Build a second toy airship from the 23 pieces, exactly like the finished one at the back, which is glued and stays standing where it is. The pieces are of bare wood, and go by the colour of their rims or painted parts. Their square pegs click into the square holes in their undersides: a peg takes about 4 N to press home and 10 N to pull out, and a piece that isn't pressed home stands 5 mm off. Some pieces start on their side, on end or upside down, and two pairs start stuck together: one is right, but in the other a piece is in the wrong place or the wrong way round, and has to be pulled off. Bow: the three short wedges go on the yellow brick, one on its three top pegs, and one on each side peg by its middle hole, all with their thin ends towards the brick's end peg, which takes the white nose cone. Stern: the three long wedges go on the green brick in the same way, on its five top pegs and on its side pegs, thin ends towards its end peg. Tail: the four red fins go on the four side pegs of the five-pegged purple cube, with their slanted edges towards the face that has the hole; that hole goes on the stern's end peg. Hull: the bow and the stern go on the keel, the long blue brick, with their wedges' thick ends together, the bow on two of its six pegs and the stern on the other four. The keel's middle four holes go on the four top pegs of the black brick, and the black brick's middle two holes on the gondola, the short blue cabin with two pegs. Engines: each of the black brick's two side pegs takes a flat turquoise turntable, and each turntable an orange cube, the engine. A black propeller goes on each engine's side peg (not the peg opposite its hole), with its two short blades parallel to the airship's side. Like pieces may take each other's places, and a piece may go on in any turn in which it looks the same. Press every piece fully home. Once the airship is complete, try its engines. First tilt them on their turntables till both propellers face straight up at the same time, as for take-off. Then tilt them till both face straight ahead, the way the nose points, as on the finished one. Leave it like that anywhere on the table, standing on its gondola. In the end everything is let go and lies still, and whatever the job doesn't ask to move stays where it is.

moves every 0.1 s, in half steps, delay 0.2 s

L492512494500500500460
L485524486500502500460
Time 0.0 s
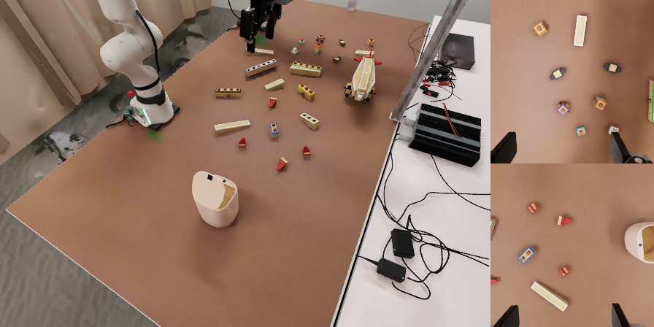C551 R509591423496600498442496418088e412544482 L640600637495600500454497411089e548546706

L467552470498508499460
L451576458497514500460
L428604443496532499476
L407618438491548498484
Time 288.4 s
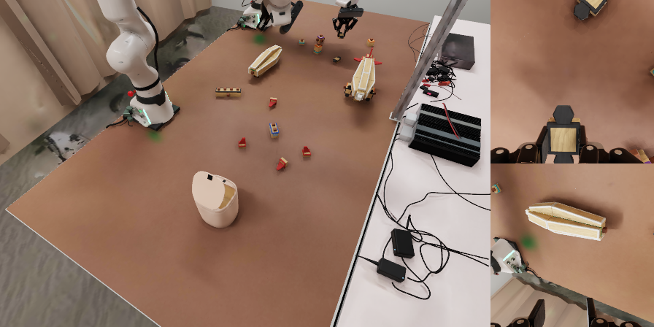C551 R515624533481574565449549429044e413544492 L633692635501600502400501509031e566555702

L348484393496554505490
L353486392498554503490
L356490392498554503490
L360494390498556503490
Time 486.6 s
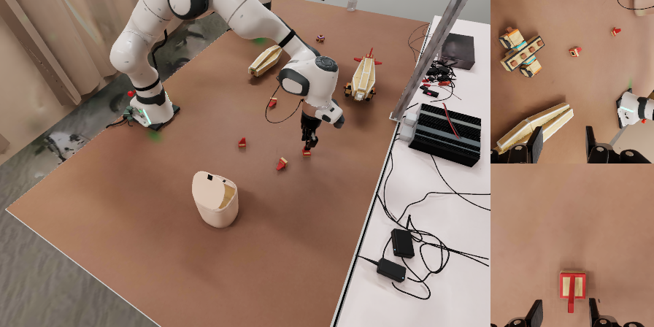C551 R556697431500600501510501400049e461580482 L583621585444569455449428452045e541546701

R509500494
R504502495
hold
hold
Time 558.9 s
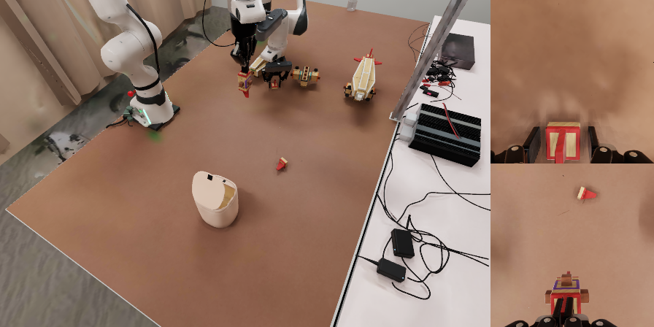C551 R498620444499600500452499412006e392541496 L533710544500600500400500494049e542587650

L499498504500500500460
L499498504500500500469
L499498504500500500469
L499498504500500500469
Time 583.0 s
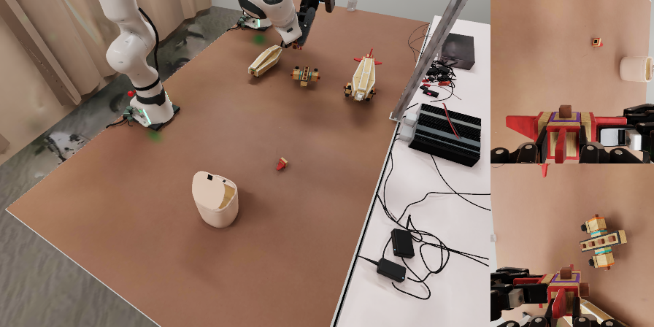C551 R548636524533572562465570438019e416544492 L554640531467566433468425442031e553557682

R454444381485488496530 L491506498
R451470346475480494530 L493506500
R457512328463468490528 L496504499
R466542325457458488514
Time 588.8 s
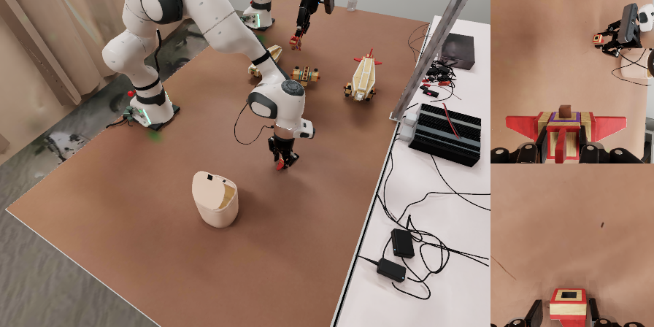C551 R531708416500600499564499423049e450571465 L553641531465566434467425442031e554558681

R503508500
R502506501
hold
hold
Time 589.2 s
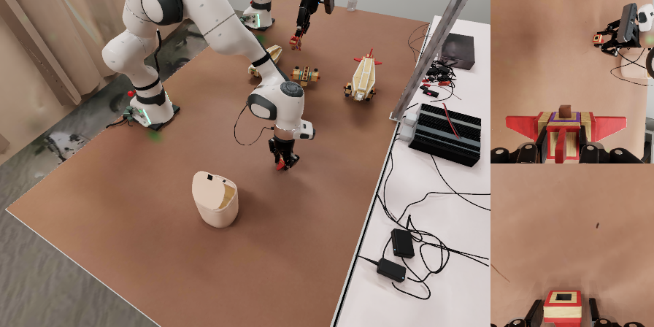C551 R532709415501600498563498423049e450572465 L553641531465566434467425442031e554558681

R502498504
hold
hold
hold
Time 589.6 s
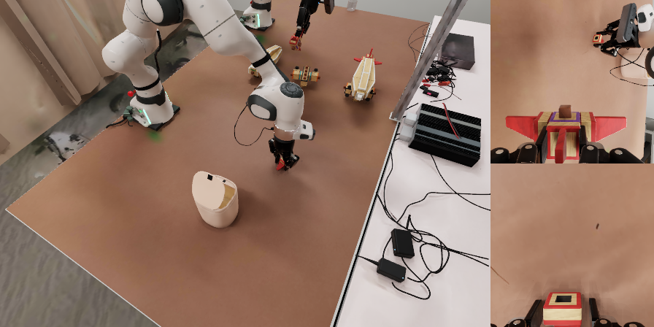C551 R532709415501600499563498422049e450572464 L553641531465566434467425442031e554558681

hold
R500498500500500500460 L504498508
R500498500500500500460 L510496517
R500498500500500500460 L524490538507502498490
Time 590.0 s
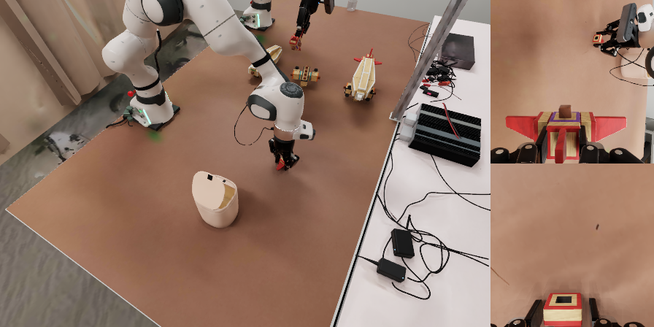C551 R532709415502600499563498422048e450572464 L553641531465566434467425442031e554558681

R500498500500500500468 L539484562512502497490
R500498500500500500468 L531500548512502497490
R500498500500500500468 L514520528510500497490
R500482500 L496534509507498498490
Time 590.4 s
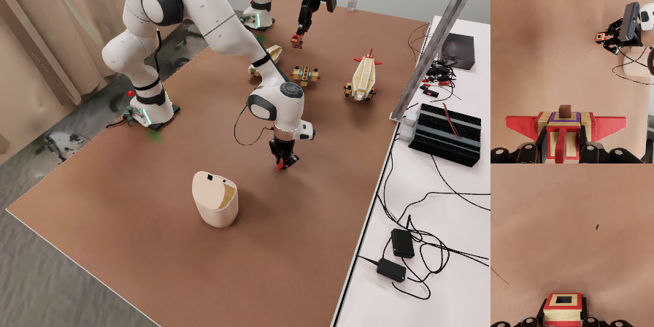C551 R532709415502600499563498422032e450572464 L556639534464568436467427441031e553557683

R500466500 L484542498
R500428507 L484538491
R497396518503500500490 L492534487
R497384570512494497490 L498526489
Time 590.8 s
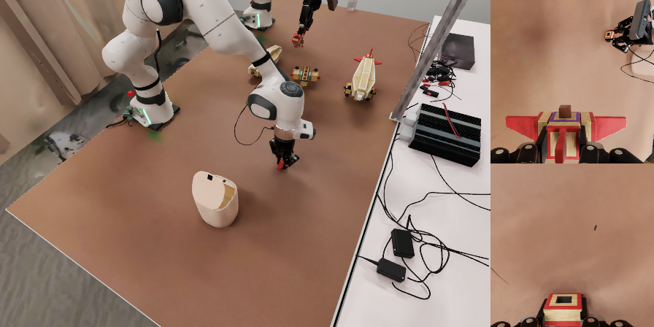C551 R533708415502600499563498422032e449571465 L556641536464571439466429438031e553556683

R498384619522488491490 L503520490
R496404662530482487490 L504514491
R489424682534476485490 L506512492
R482440684533476482490 L506512492
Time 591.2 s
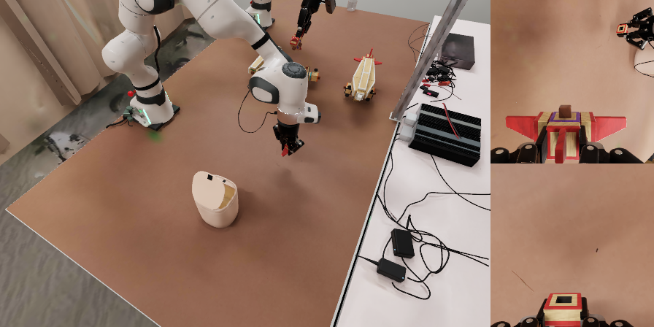C551 R537692424507600505563499423032e444564468 L555643535464571439466430438031e553557682

R483450680532476481490 L504512491
R484454675530476480490 L503512492
R489454672527478478490 L501510496
R494456671525478476490 L500506497
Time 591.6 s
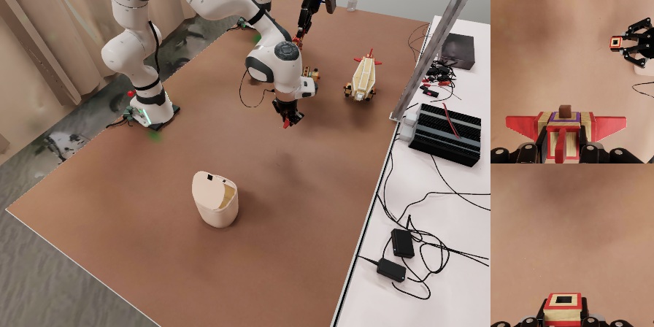C551 R540683454515596525571507430032e436556474 L555644535465571439466430438031e553557682

R497456668524478475490
R500456667525480474490
R502456664523480472490
R504454661523482470490
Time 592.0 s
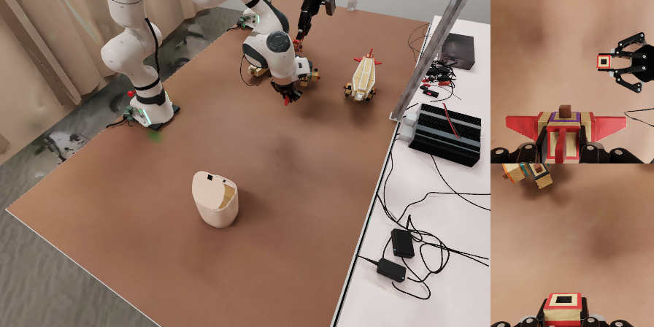C551 R542676482524588542578509438032e432552479 L555645534466571438466429438031e554558681

R507452660523482470490
R510450640518484473490
R512450621511488478490
R510454583505492486490
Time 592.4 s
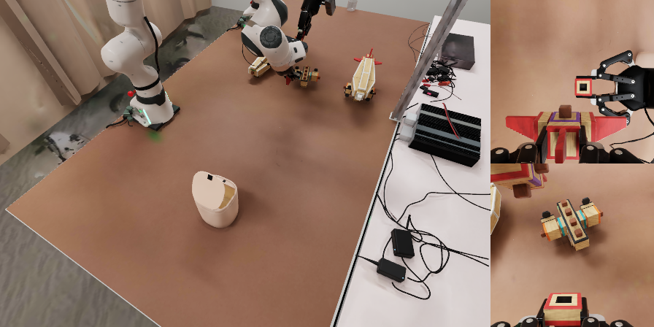C551 R546669510532576557583506445032e430550483 L555645534466571438466429438031e554558681

R511458556500494490490
R510466530498496493490
R512470517
R511478508
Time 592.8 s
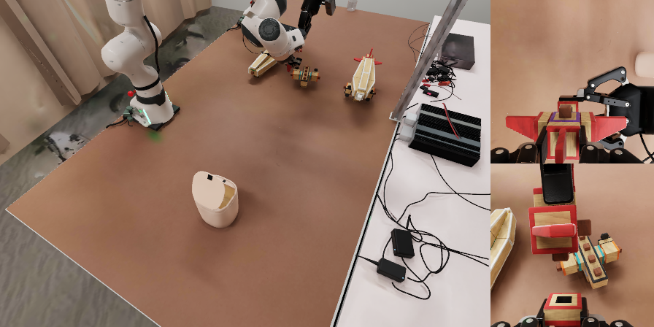C551 R547663524534571562586504449032e429550486 L555645534466571438466429438031e554558681

R508484506
R506488505
R504490505
R504490505
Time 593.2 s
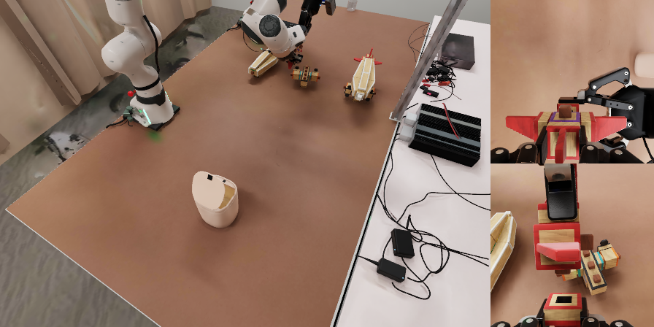C551 R548661525534571562586502450032e428549487 L555645534466571438466429438031e554558681

R502490504
R502492501
R501496498
hold
R498502496
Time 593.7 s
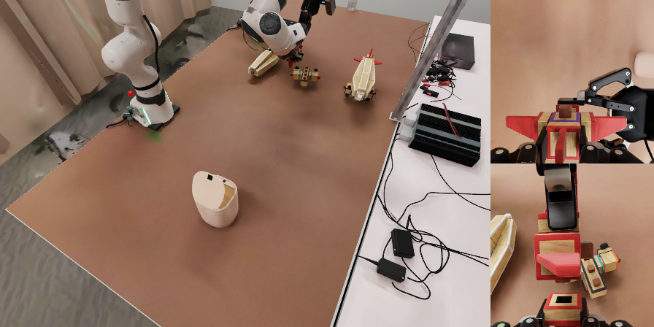C551 R549660526535571562586502449032e428549487 L555645534466571438466429438031e554558681

R498504496
R498504499
R497504500
R497504500
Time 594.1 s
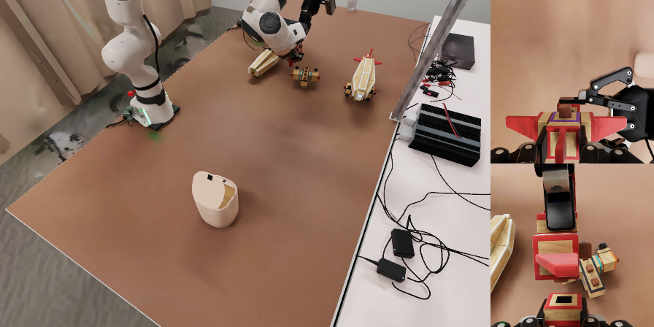C551 R549660525535571561586502449032e428549487 L555645534466571438466429438031e554558681

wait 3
L498504499
L499506494499502502490
L498508493
L496510489
L494512488
L494514488
L494516485
L492518484
L492518484
L493518482
L493516482
L494514481
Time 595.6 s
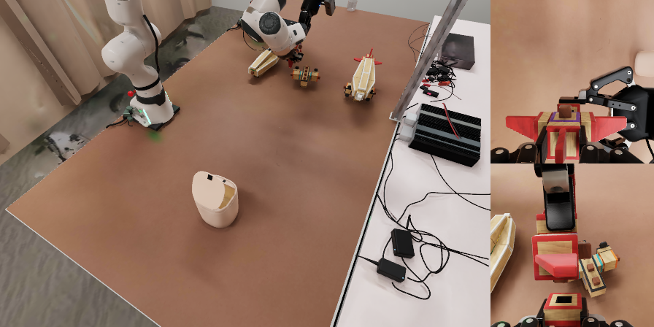C551 R549660525535571561586502449032e428549487 L555645534465571438466429438031e554558681

L494514481
L497514480
L497514480
L497514480
L498514479
L498512479
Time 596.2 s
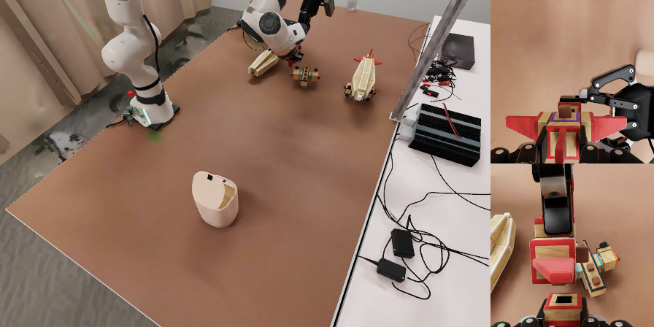C551 R549660525535571561586502449032e428549487 L554646534465571439466430438031e554558681

L499508482
L501504488
L502502494
hold
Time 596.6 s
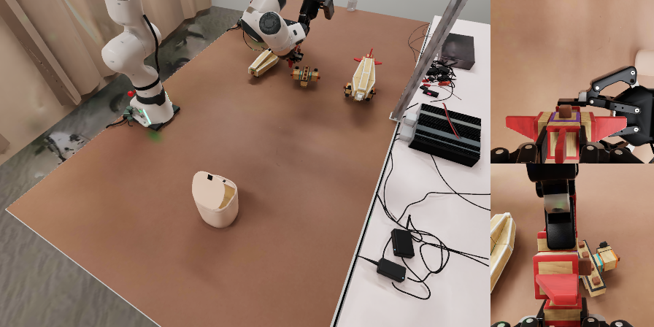C551 R548660525535571561586502449032e428549487 L553648532465570438466429438031e555560679

L502500501
L499500502
L498502499
L497506498
L497506498
L497504498
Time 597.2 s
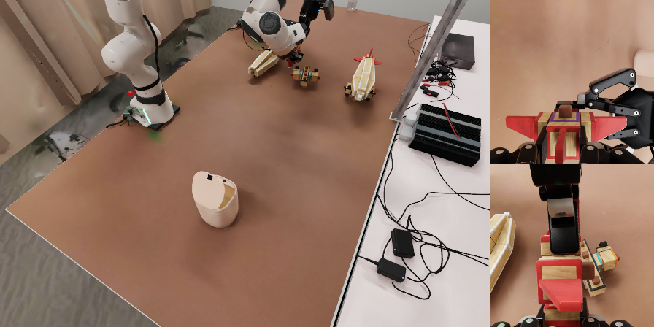C551 R548660525535571561586502449032e428549487 L554648531464570438466429439031e556561678

hold
hold
hold
hold
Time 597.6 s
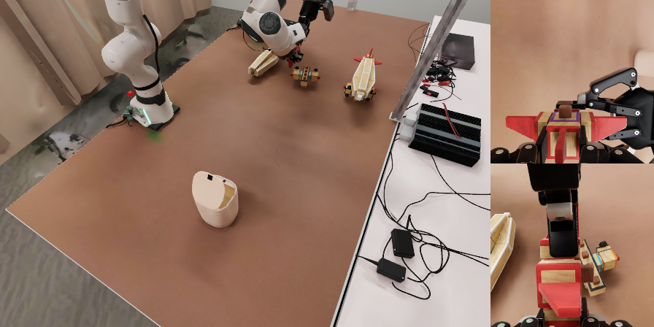C551 R548660525535571561586502449032e428549487 L553649530465570438466429439031e556561678

L494510495
L490518490498500503490
L486526485
L482530481496500505490
R503494502 L478532479495502506490
R503490502 L475534476494502508490
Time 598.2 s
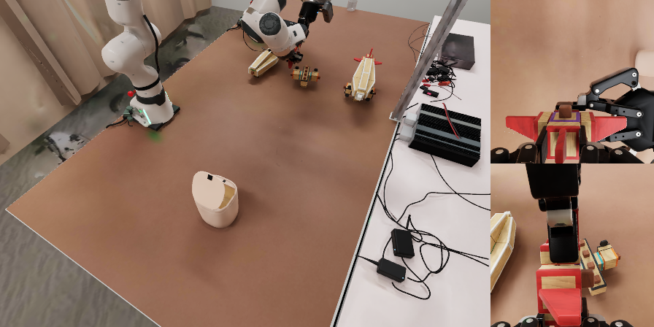C551 R548661525534571561586502449032e428549487 L552651530465570438466429439031e556562677

R505486506 L472534477494504508490
R507482510 L470538477494504508490
R510478517 L470534483497502508490
R512474521 L472530487497502508490
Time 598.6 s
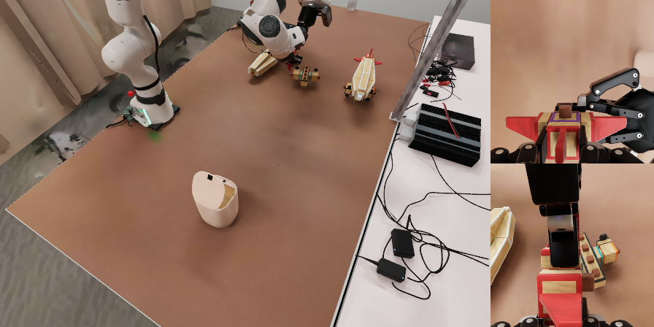C551 R547663523534572560586502449032e428549487 L552653527464569437466427440031e558564675

R512472524 L473528490497502508490
R514470525505498496490 L474526491498502506490
R512470527505498496490 L486508502499500504490
R514468528505498496490 L498490513503500502490
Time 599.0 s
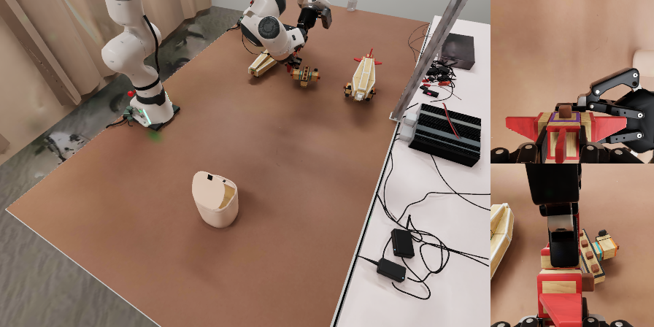C551 R547664522534573560586502449032e428549486 L551654526464568436466427441031e558566674

R514468528505498496490 L508476523504498501490
R512470527505498496490 L518460533506498499490
R510474527 L517458538507498498490
R501482526 L516460539508498499490
R493494520 L506472535507496500490
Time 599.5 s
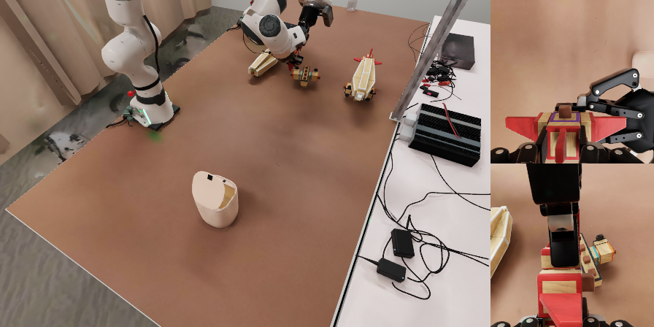C551 R549662522535572560586501449032e428549487 L553652527464568436466427441031e558564675

R488502513 L503480530506496499490
R487508508 L497494518503498502490
R488508503 L491504508
R489508502 L492504507
